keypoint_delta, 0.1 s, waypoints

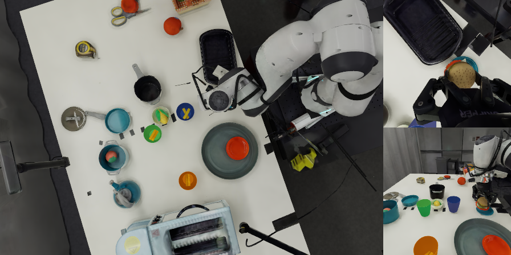R 137 1315 249, 13 96 24, 86 1 -52, 67. Camera 1369, 0 100 8, 100 0 0

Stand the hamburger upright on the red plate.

R544442381523501476462499533
